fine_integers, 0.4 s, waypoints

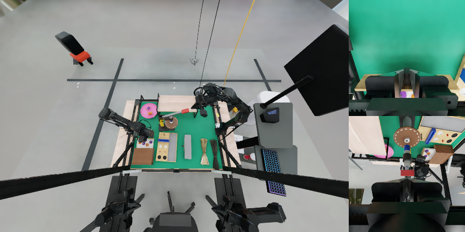R 65 -111 397, -7 74 -67, -100 -10 0, 0. L -77 306 56, -15 1 -99, -1 -100 -1, 10. Camera -281 18 1024, 41 0 -91, 1 -100 0
6534,-11110,39670,-18245,16496,8073,0,-7670,30550,5635,-31226,69,2390,1005

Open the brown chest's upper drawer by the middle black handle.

6531,-11110,39686,-18257,16501,8073,0,-6778,30553,5633,-31233,6,2442,0
